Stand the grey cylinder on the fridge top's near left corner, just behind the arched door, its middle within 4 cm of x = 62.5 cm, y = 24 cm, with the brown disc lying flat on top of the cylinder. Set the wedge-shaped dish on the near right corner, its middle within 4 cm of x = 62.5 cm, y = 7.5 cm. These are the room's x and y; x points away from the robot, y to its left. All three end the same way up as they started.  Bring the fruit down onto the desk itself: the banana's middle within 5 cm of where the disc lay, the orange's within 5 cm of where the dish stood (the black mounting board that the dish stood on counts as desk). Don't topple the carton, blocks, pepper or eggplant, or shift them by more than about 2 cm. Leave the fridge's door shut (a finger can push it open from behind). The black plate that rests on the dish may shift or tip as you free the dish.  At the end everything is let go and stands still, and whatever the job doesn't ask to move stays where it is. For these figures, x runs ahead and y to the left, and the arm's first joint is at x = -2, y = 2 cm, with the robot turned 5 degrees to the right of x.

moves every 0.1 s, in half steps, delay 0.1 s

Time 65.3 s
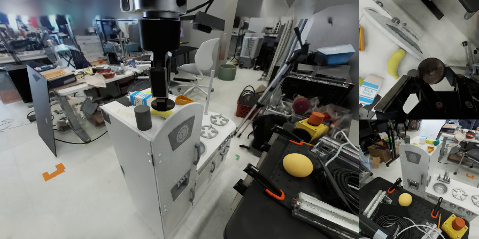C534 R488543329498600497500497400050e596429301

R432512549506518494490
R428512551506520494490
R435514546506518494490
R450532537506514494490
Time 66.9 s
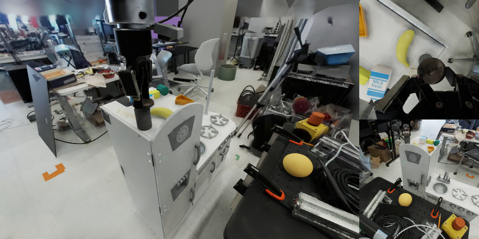C534 R475548337500600496489496401050e584442307

R490526512508504498490
R491526513508504498490
R492526512508504498490
R492522509507504500490
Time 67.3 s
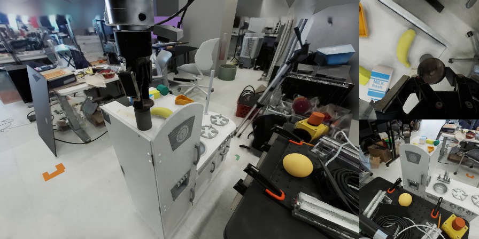C534 R474549338500600497488497401050e583442307

R492516505
R495508504
hold
hold
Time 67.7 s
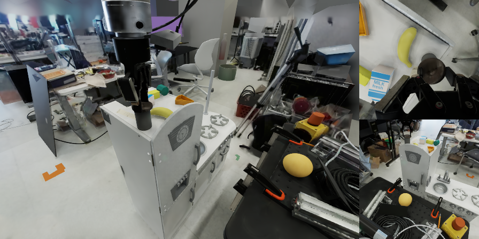C534 R473551339500600500487500401050e582443307

hold
hold
hold
R503500499500500500522
R503500499500500500522
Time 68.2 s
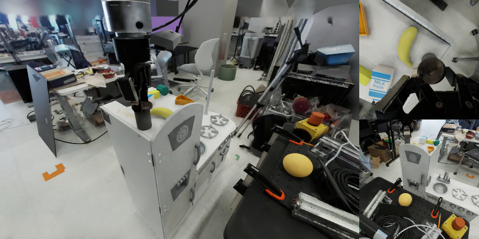C534 R473551339500600500487500401050e582443307

R503500499500500500522
R503500499500500500515
R501498498500500500506
R501496498
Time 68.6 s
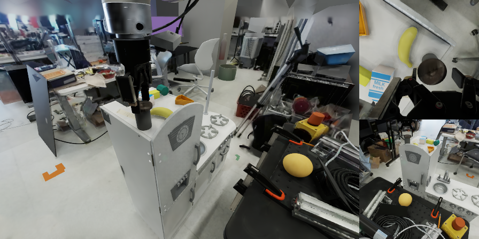C534 R473552339500600500487500401072e582444307

R501496498
R501496498
R501496498
R501496498
R501496498
R501496498
R506476506499500502475
R510456514501500503475
R523456534502500508478
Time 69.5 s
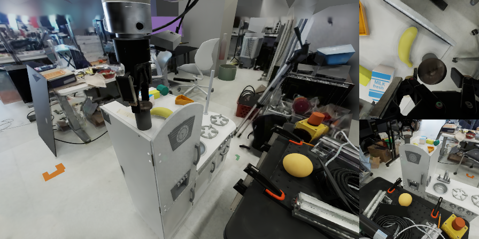C534 R473551340500600500487500401064e582443307

R536466547500500512487
R546480551500498512500
R548492543498496511500
R542496527498496511500
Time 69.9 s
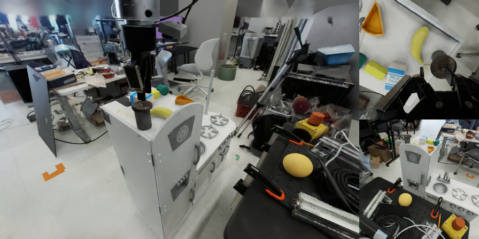C534 R475546348495600503485502401046e586440308

R533498515496494509500
R529498507495494508500
R527496503495496508500
R524496504495496508500
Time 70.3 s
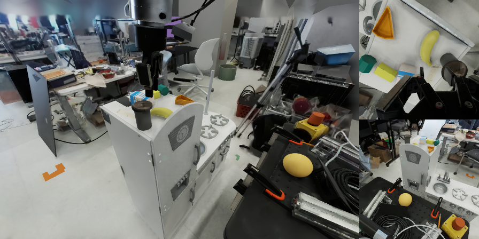C534 R479546352491599504485503401046e589438309

R522496503496496507500
R521496504494496506500
R521496501494496506500
R516496498495496504500
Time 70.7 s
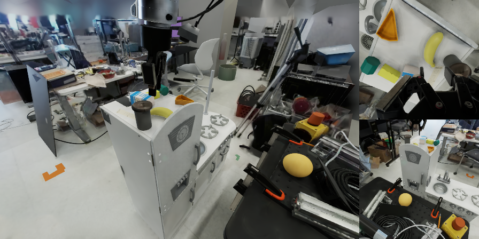C534 R481547355488599504485502401046e591436309

R513496494495494504500
R511496490495494504500
R509496489493496503500
R509496489493496503500
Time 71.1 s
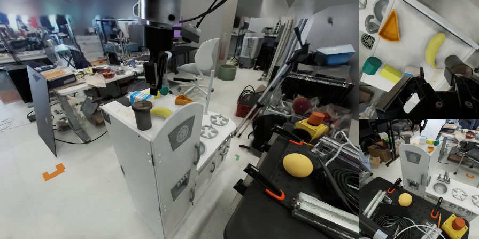C534 R481547355488599504485502401046e592436309

R508496491494496501500
R509496494
R508496495
R505498496
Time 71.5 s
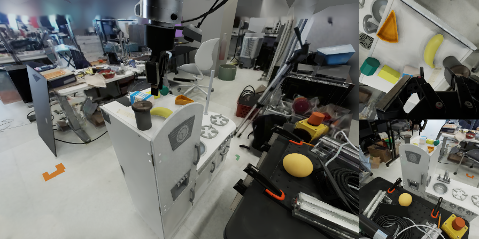C534 R482546354487599502486500401046e593435309

hold
hold
hold
hold
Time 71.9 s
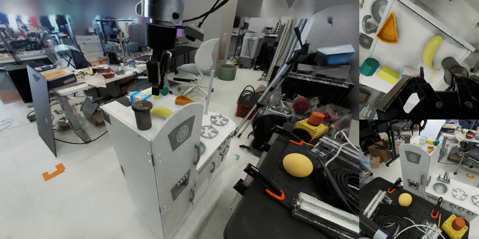C534 R483546354487599502487500401046e593435309

hold
R506518499501508503500
R514536497501516503500
R520562494501524506500
R528582494501530506500
R525582495502530504500
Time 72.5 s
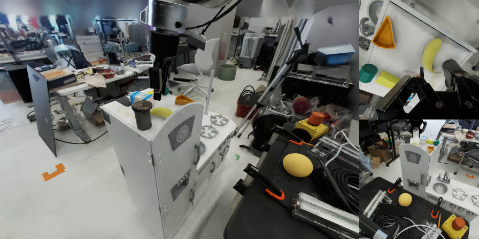C534 R484551353485599502481499402046e593435309

R517582496503522502500
R503580499503514502500
R494562501504508501500
R490544505504506501500
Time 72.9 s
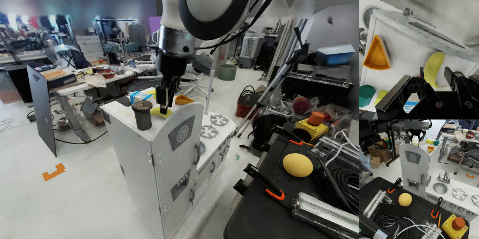C534 R488562352483599503473498404046e592436310

R488528507504504501500
R487518508506504499500
R488514507506504499500
R488512507506504499500
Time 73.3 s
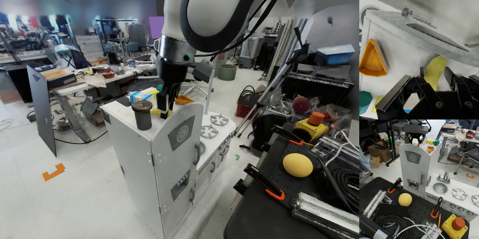C534 R488565352483599503472498404046e591437310

R488512507506504499500
R490514508506504499500
R490514508506504499460
R490512505504502498460
R490508505503502499460
R491504506500500500466
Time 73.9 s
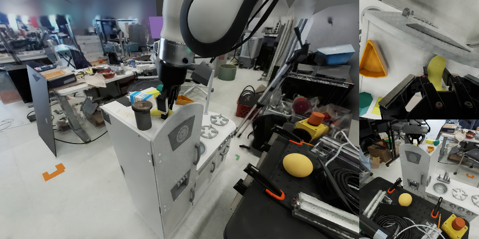C534 R488566352484599505470500404032e590438310

R494504506500500500471
R497504505500500500472
R501504503498500499472
hold
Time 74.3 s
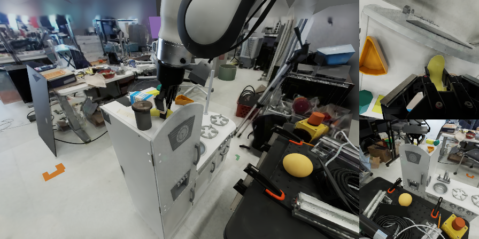C534 R487566353483598505470500405028e589439310

R503504499
R504504498
R504504498
R507478504
R510454511
R513408509
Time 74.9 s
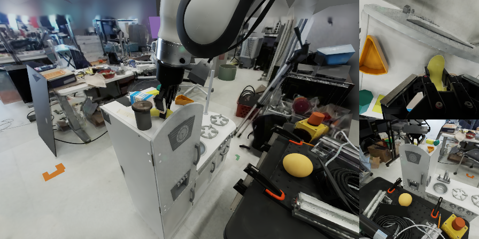C534 R487566353484599505470500405028e589438310

R514364500
R526356479
R539368459
R539410459
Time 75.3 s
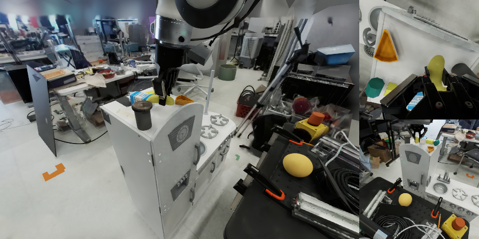C534 R487553355485599506468501405028e593435308

R537448465
R532474476
R526484481
R520482484
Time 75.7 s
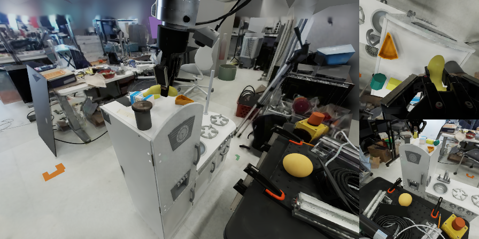C534 R490547352485599506469501405028e598430305

R515480488
R510480492
R506486494
R502494497
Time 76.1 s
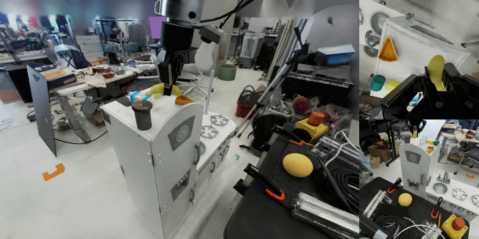C534 R492545351484599505470500405028e600428303

hold
R496504502
R495506504
R493504503
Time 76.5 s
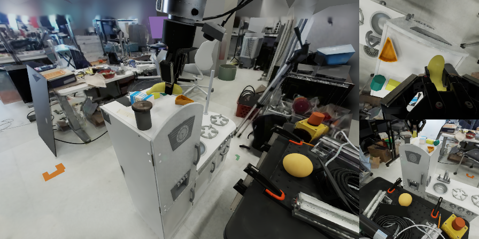C534 R493544350484599505470500405028e601427303

R493504503
R493504503
R493504503
R493504503
R493504503
R511506483500496500490
R529508466500492500490
R549512446501490498490
R568512432501488498490
R582506425502486497490
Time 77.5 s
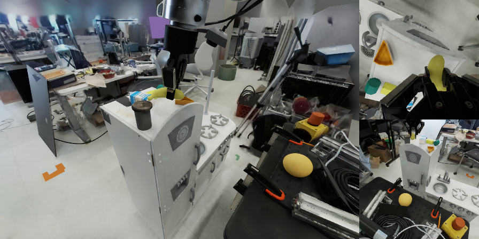C534 R494547346484599503474499404028e601427302

R574496438504490498490
R577498440504490498490
R578502439503488499490
R584508433501488498490
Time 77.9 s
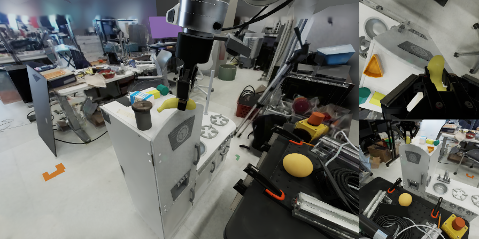C534 R502550337486599502480499402028e606423298

R572506444501490498490
R574508445504490498490
R572512444504490498490
R577518436503488499490
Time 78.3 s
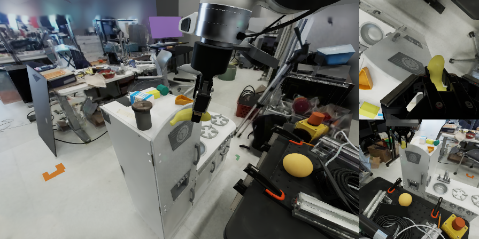C534 R511554328487599501485499401028e610421294

R567514448503490499490
R568514447503490499490
R569516445503490499490
R572520437503488499490
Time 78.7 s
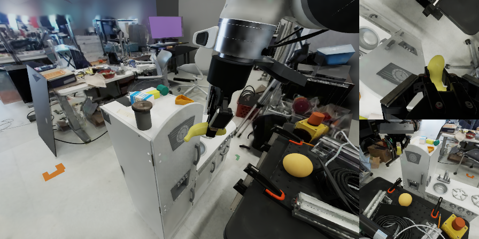C534 R519559320488599500491499400028e612419291

R564512446504490501490
R565512444504490501490
R566514443506488499490
R570518436504488498490
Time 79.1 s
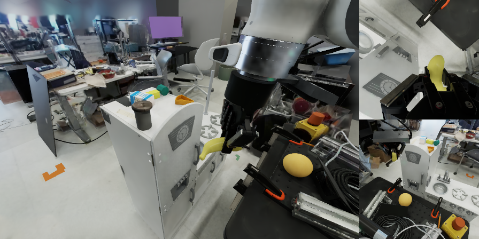C534 R527564312489599499496499400028e614418288

R560512448503490499490
R560514448504490501490
R561514447504488501490
R568520439504488501490
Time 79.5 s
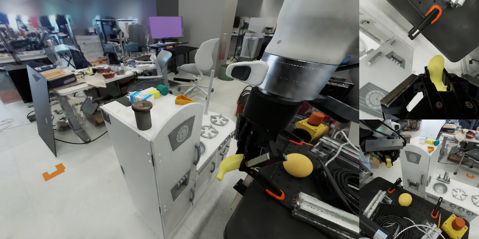C534 R535569303491600498502499400028e615418286

R557514449504490501490
R560514448504490501490
R561516447504490501490
R567520441503488499490
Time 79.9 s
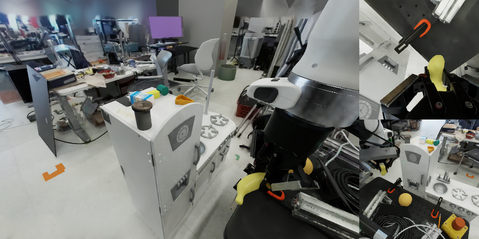C534 R543574295492600498507498400028e615418284

R555514452504490501490
R554522454504490501490
R552530453504490501490
R553540448503490499490
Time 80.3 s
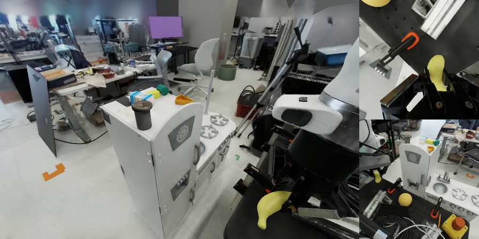C534 R551578287493600498513499401028e614418282

R547538454501494498490
R532544466
R517544478
R507544485
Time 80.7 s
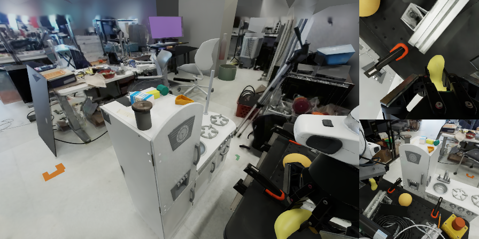C534 R558583282493600499518500402028e609419282

R504540491
R502536494
R496528495
R495524497
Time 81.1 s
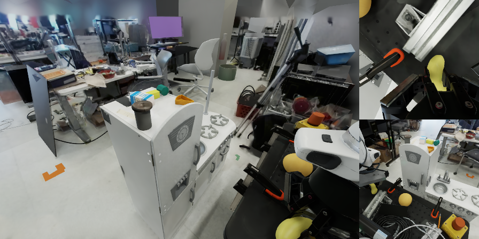C534 R559589281493600499519500402028e601423282

R492522497
R492522497
R494522498
R495516497
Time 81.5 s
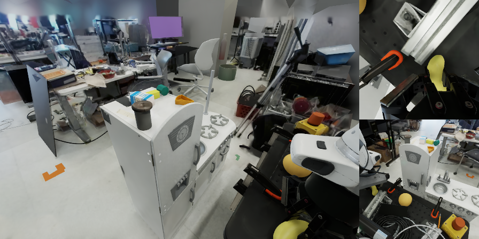C534 R559592281493600498518500402028e597425282

R495510497
R494504498
R494500498
R494500498
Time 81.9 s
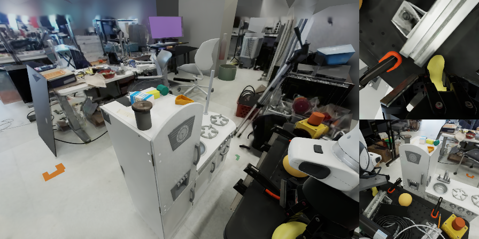C534 R559593281494600498518500402028e594427282

R497500498
hold
hold
hold
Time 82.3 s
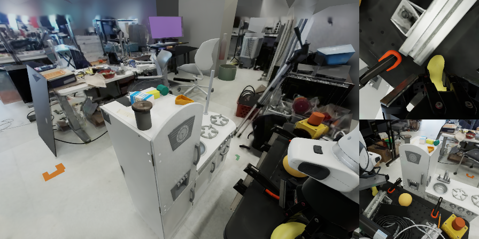C534 R558593280493600499517500401028e594427282

hold
hold
R500500500500498500516
R500500500500498500516
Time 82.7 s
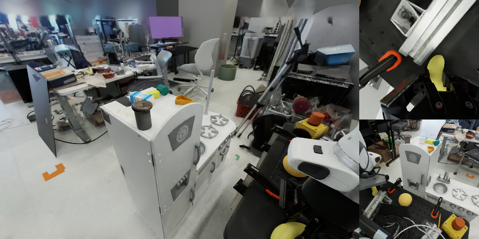C534 R558593280493600499517500401028e594427281

R500500500500498500516
R500500500500498500510
hold
hold
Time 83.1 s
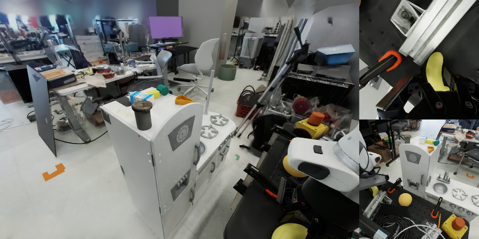C534 R558593280493600499517500401044e594427281

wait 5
R500482500
R500462500
R498426503500500500540
R497402505500500500540
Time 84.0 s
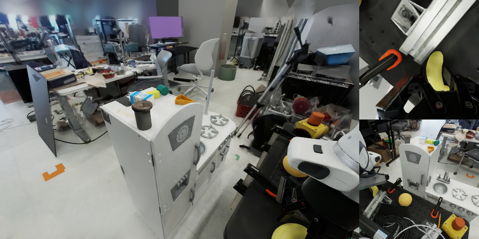C534 R558593280493600499517500402045e596426281

R502400511500500500540
R499390538502502501534
R500388559503502499524
R496398554503500499516
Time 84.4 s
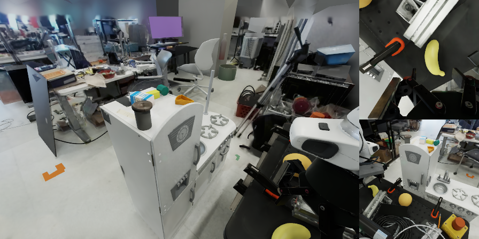C534 R555581281493600498517499402078e611419281

R492408545502500501507
R499436531
R506462520
R511480512
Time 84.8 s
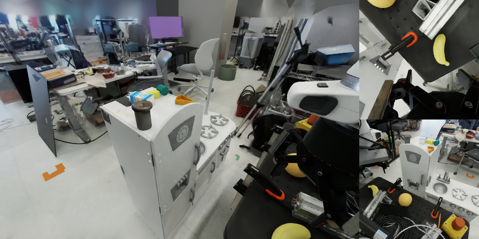C534 R552570287492600499518500402090e625415277

R515490510
R515492510
R513492509
R512492508
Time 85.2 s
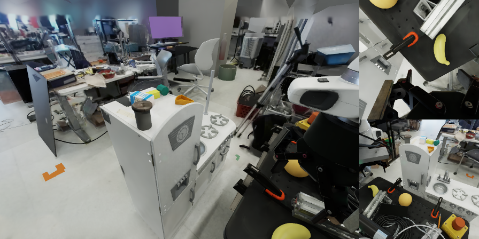C534 R552570287492600498518500402090e627415276

R508492503
R507494500
R506496499
hold
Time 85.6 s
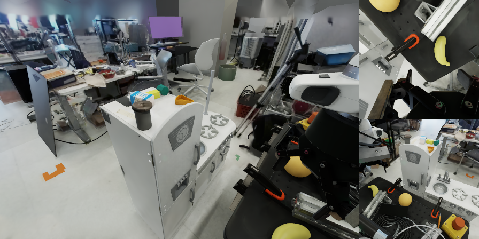C534 R553568288493600498517500401090e629415275

hold
hold
hold
hold
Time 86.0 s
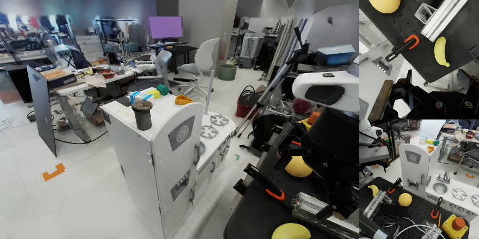C534 R554568288493600499517500402090e630415275

hold
hold
hold
hold
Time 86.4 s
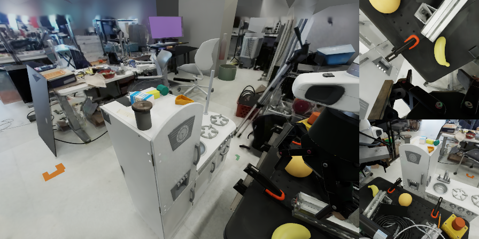C534 R554568288493600499517500402090e630415275

hold
hold
hold
hold
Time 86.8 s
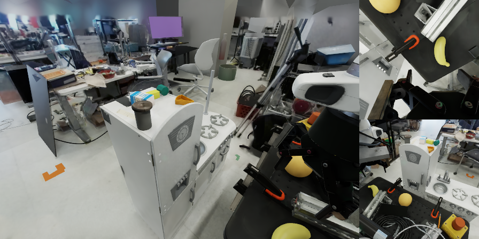C534 R554568288493600499517500402090e630415275

hold
hold
hold
hold
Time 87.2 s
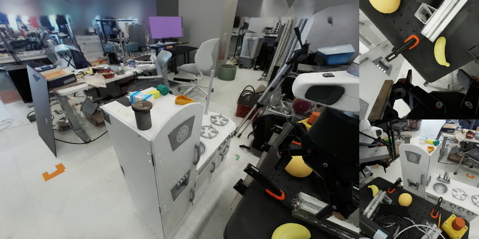C534 R554568288493600499517500402090e630415275

done
